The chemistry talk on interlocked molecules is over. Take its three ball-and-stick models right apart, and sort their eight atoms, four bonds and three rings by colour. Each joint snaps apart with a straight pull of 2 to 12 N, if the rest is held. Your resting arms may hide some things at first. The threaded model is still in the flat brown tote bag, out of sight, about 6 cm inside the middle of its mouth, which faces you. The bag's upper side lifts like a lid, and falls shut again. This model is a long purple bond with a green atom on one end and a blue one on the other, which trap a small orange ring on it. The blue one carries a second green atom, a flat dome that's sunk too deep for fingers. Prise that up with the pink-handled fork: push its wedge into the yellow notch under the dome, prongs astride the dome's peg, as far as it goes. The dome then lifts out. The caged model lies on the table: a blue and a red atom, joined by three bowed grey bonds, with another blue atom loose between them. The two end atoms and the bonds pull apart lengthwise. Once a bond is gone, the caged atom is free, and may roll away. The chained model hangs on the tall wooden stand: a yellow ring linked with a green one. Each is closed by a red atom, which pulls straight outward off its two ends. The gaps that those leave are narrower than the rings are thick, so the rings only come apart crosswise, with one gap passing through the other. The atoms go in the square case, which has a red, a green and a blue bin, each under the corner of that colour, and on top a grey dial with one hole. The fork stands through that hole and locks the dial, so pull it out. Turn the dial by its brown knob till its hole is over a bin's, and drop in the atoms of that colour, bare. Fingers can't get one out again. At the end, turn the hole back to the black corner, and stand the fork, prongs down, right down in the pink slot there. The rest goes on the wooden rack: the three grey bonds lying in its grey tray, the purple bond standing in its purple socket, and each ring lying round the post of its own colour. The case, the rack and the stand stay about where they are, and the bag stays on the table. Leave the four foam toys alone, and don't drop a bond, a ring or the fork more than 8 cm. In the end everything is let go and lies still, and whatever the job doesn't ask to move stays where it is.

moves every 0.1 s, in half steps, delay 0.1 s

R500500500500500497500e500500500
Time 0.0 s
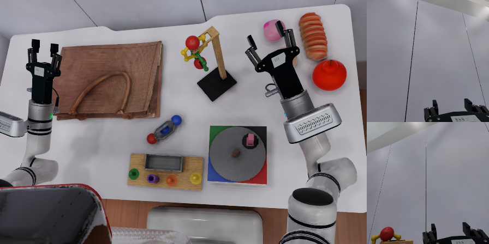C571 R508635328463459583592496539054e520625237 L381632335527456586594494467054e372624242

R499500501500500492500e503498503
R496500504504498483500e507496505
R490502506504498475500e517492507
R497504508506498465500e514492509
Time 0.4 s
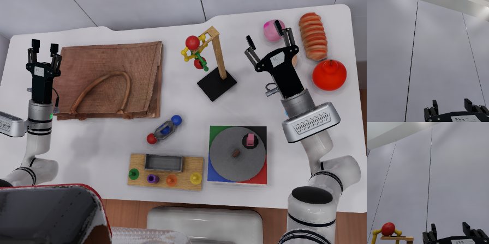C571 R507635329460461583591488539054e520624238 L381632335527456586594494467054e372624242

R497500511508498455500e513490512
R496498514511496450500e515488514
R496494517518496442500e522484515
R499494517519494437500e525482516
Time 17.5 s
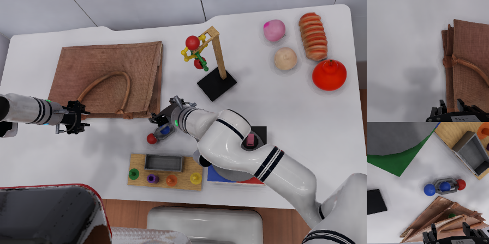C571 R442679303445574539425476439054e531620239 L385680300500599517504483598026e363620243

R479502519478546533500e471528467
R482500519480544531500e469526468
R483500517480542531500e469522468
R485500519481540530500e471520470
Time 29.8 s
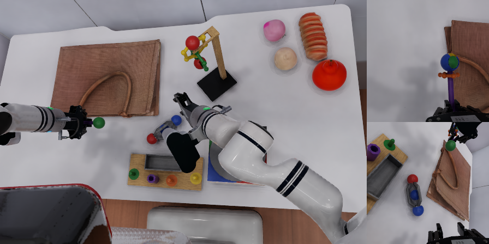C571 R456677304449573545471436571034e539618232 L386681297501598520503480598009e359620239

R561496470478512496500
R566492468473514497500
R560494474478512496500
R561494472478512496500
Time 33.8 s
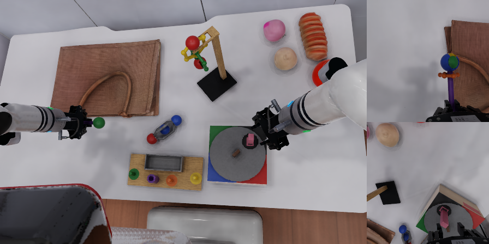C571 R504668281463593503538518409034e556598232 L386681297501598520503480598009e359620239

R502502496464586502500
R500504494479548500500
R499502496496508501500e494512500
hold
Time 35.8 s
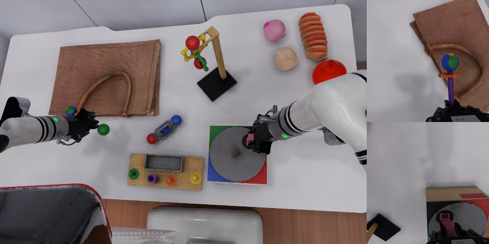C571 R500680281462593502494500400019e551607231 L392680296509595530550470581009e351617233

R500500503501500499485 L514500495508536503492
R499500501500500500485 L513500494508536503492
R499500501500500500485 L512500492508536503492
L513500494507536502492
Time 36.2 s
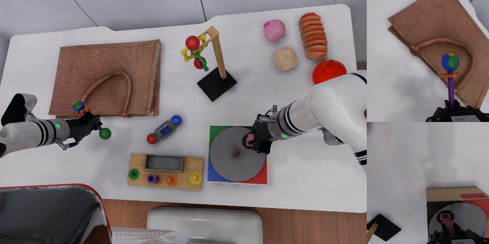C571 R500680281463593502494500400015e551607231 L395680295514594532571468563009e347615231

L513500494507536502492
R500478500 L512500492508536503492
R500456500 L512500492508536503492
R501442501 L513500494508536503492
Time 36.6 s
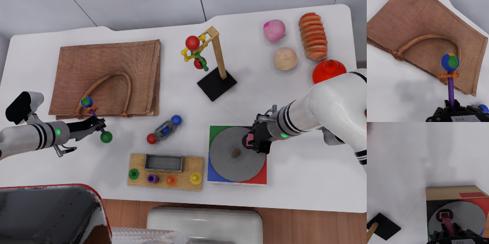C571 R500677281463593502494500400016e551606231 L398680294521592533586466539009e343612229

R501444501 L513500494508536503492e489490497
R501444501 L512502492507536505492e490490498
R504446502 L513500494505534503492
R504466502516462499490 L513500494507536502492
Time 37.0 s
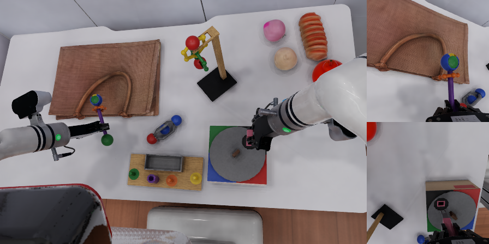C571 R499666281462593502494500400016e554602233 L401680293527591532594467512009e340609229

R504488502530426497490 L514500495508536503492
R504498502534418496490 L513500494508536503492
R503498503536416498490 L514498495508536503492
R501498501536416498490 L512500495505534503492
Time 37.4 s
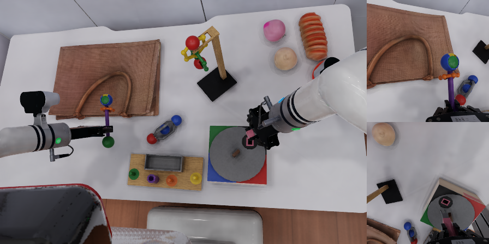C571 R500664281462593502544520412016e555599234 L404679292534590529594470484009e338605231

R501498501534416496490 L514500495505536503492
R503498500534416496490 L513498496508536503492
R503498503536416498490 L514498495508536503492
R503498503536416498490 L514500495508536503492
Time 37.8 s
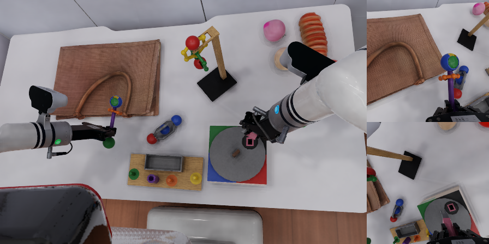C571 R500664281462593502586536464016e556597235 L407679291538589525587474457009e336601234

R503498500534416496490 L516498497507536502492
R503498500534416496490 L514498495507536502492
R501498501536414498490 L513498496508536503492
R501498501536416498490 L514500495508534503492
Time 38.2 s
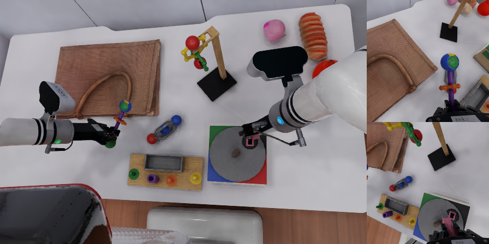C571 R500664281462593502588535532015e556596235 L410679290542589519572480434009e336599238

R503500500534416496490 L516498497508536503492
R503500500533416498490 L516498494507536502492
R503498500533416498490 L514498495505536503492
R503498503536418498490 L513500494507536505492
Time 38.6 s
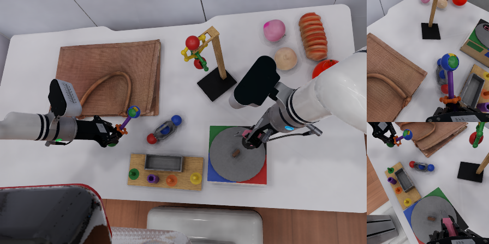C571 R500664281462593502555521581015e557595235 L413679289544588514555485418009e337597242

R503498500536416498490 L517498495508536503492
R473494500528448504490 L516500494507534502492
R443488500522480513490 L516500494505532503492
R449490500513490512490 L512500495503522503492
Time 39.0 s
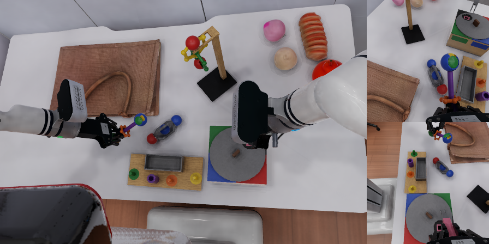C571 R496663281460591505503496600015e557595233 L415679288544589507529493405009e340596247

R449490500513490512490e489528488 L514498495504524502492
R438486502519488515490 L513500494507530502492
R446490497513490512490 L513500494504522502492
R449490500513490512490 L513500494503522503492
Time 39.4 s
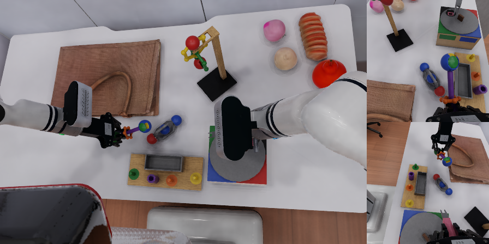C571 R484660281451586511496485599015e556601230 L417678287543590502511497401009e342595251

R438488502518488514490 L513500494504528502492
R448490498513490512490 L513500494503522500492
R451490499513490512490 L507502496500508500492
R449490500516490512490 L503502497
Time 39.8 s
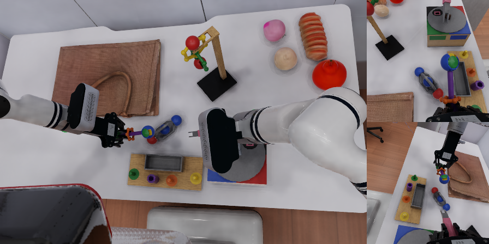C571 R475658281444581515491475597015e554604229 L419678287542591499496500400009e345595254

R446488497513490512490
R470494500507496507490
R476494500505496506490
R476494500508496506490
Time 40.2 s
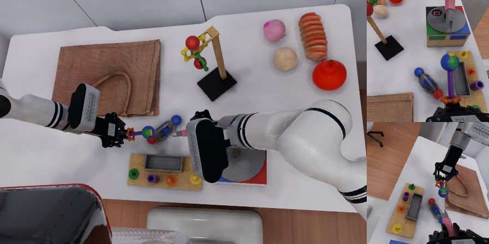C571 R466656281437575519487466593015e551609227 L419678286542591498495500400009e345595255

R473494500508496506490
R479496500505496506490
R483496499504496504490
R487498501503498503490
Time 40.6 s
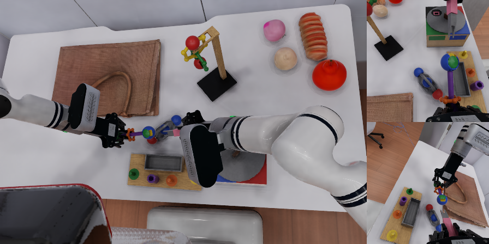C571 R461655281433572520485461591015e549611226 L419678286542591498495500400009e345595255

R489498499503498503490
R487496501504498502490
R489498499504498502490
R490496501
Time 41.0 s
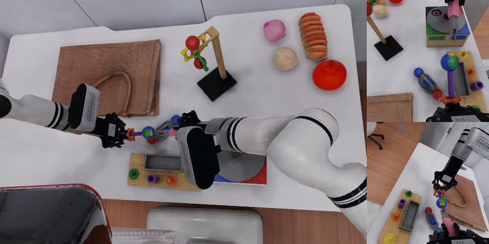C571 R459655281432570521484459590015e548612226 L419678286542591498495500400009e345595255

R494498500
hold
hold
hold
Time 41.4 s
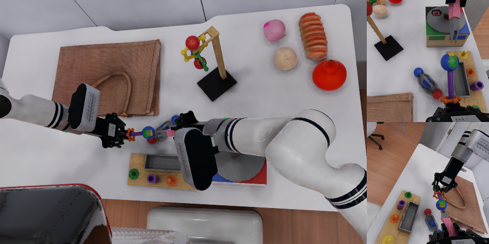C571 R458655281431570521484458589015e548612226 L419678286542591498495500400009e345595255

hold
R496502501497502503490
R491504502496504504490
R490508504493504504490
R494504503
R494504503496502501490
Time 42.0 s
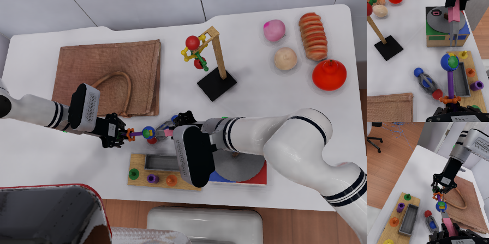C571 R456656282430569520487460591015e547613226 L419678286542591498495500400009e345595255

R491506502494504503490
R490508504491504502490
R493508504
R493510504
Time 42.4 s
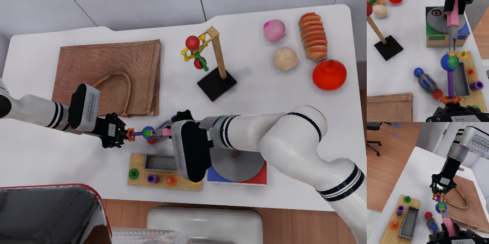C571 R455657282430569519490464593015e546614227 L419678286542591498495500400009e345595255

R496508501
R494504503
R491506502
R489506502
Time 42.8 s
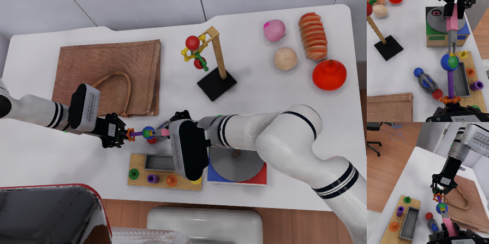C571 R453658283430569518489464593015e545615228 L419678286542591498495500400009e345595255

R493504501
R493504501
R491506502
R489506502
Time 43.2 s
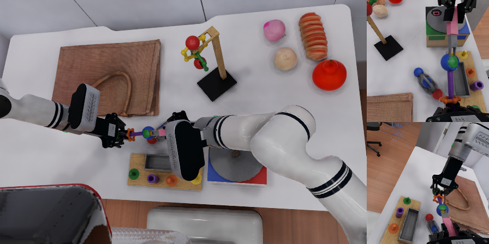C571 R451659283430569518489464593015e543615229 L419678286542591498495500400009e345595255

R493504501
R493504501
R490506501
R487506501
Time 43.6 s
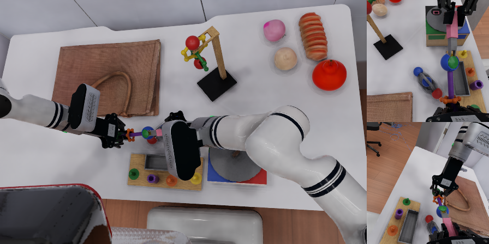C571 R450660283430569519489464593015e542616229 L419679286542591498495499400009e345595255

R493504501
R493504501
R490504501
R487506501
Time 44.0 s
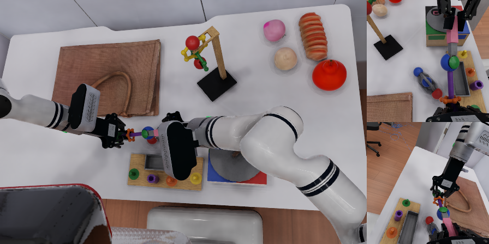C571 R448660283430569518489464593015e541617230 L419679286542591498495500400009e345595255

R493504501
hold
hold
hold
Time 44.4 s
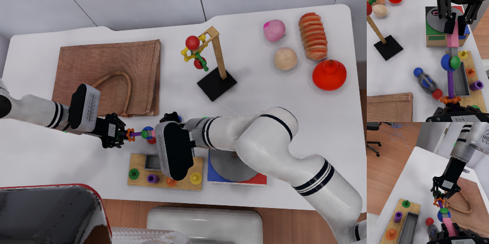C571 R447661283430569518489464593016e540617230 L419678286542591498495500400009e345595255

hold
R517492501
R534486499
R546484497
R548484497
R558480496500504500490
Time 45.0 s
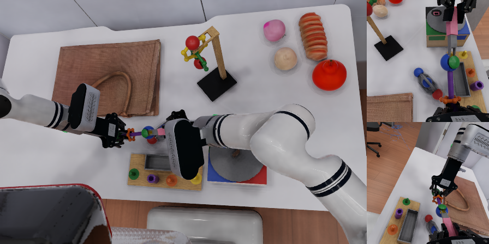C571 R452658283429568518490464593016e544615228 L419678286542591498495500400009e345595255

R568478495500508503490
R561484494499508501490
R561502502498518507490
R566512511499530511490
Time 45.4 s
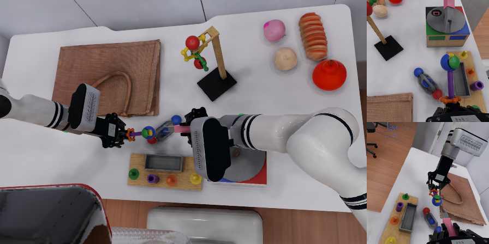C571 R464653283429566523496463593015e550611220 L419678286542591498495500400009e345595255

R576522513496538514490
R570520513496536517490
R569520514496538517490
R569520514496538517490
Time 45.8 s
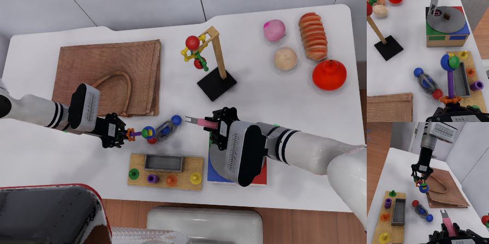C571 R476656286429560537517464592015e550613205 L419678286542591498495500400009e345595255

R567522510498536518490
R568526507498536518490
R565530501496538517490
R567534500496538517490
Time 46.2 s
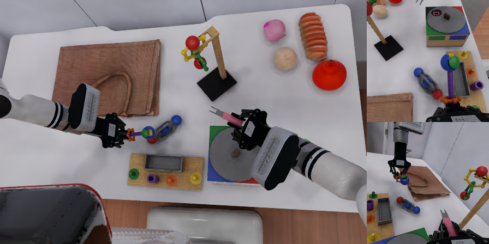C571 R491661289435552556547469583016e542615190 L419678286542591498495500400009e345595255

R565536495499536517490
R564538491499536517490
R539524492498524513490
R537526491498522513490
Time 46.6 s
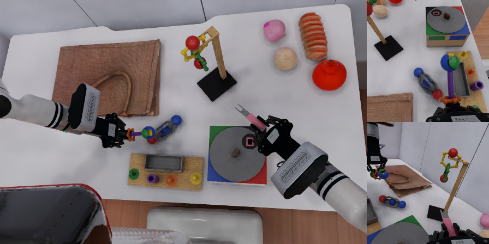C571 R504668288445546570568476570016e533617181 L419678286542591498495500400009e345595255

R547534490501526513490
R539534487498522510490
R533530486499522511490
R546538483501526513490
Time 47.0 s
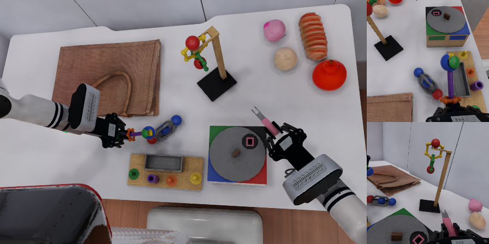C571 R512674287453543577579481558016e527619179 L419678286542591498495500400009e345595255

R542538481498524513490
R536534484498522513490
R542540481499524511490
R539540481499522511490
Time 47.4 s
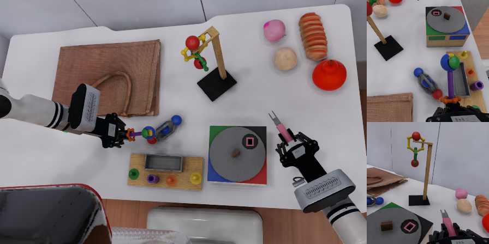C571 R521682283464540584589488544016e521621179 L419678286542591498495500400009e345595255

R538536482501524513490
R543538483501526513490
R536536484499522511490e501506510
R528534489501518510490e509506516
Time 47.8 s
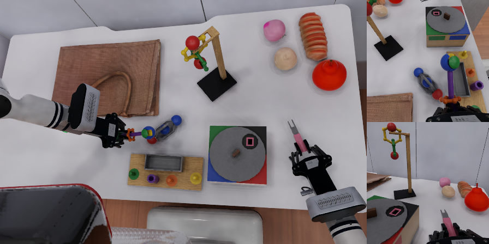C571 R530690279476538589596495528016e518623181 L419678286542591498495500400009e345595255

R530536489500516508490
R529534490500514506490
R514520498501508504490
R504518502
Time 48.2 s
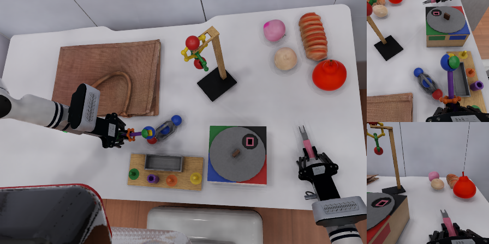C571 R536698276484538591598500517016e519625185 L419678286542591498495500400009e345595255

R503518503
R500518503
R503512503
R503508503
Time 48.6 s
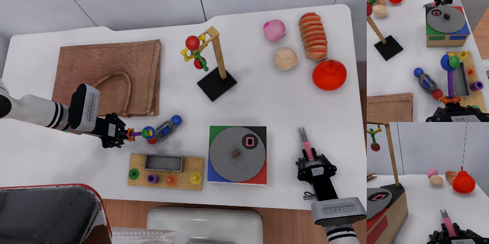C571 R536702276484538591599501516016e521626190 L419678286542591498495500400009e345595255

R503508503
R503508503
R503506503
R504504502
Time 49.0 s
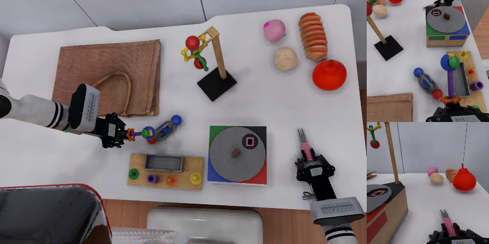C571 R536704276484538591599501516016e523627194 L419678286542591498495500400009e345595255

R504502502501500499517
R504498502501500499517
R504496502500500500514
R503498500
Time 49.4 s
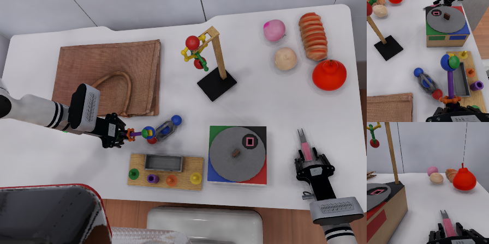C571 R536705277484537592599501516029e524627196 L419678286542591498495500400009e345595255

hold
hold
hold
hold
hold
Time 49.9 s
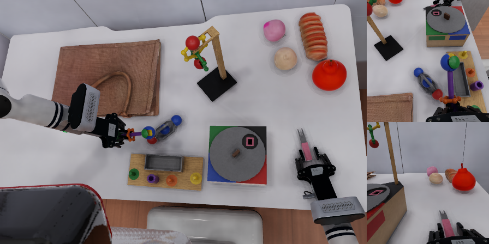C571 R536705277485537591599501516030e524627195 L419678286542591498495500400009e345595255

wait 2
R499456493497498500507
R498412486493496498507
R494424484479492492505e480446378
R487458485467486487500
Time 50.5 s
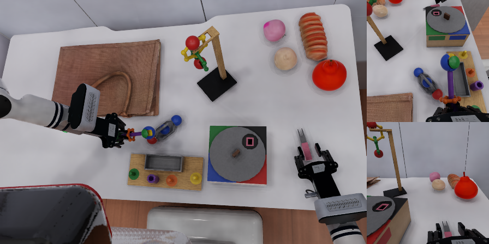C571 R534695277481540589598503520036e521623183 L419678286542591498495500400009e345595255

R492474494467484484500
R493480498465482485500
R489478502467480484500
R488476505469476480500
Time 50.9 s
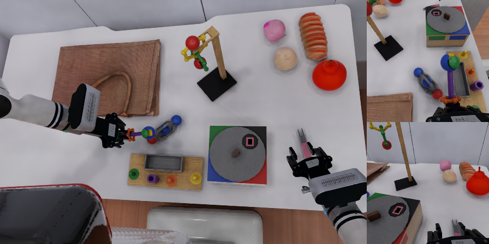C571 R528689276474562574596506528037e532611173 L419678286542591498495500400009e345595255

R483476508470476478500
R478474509470474476500
R466476507470472476500
R459478505472474477500
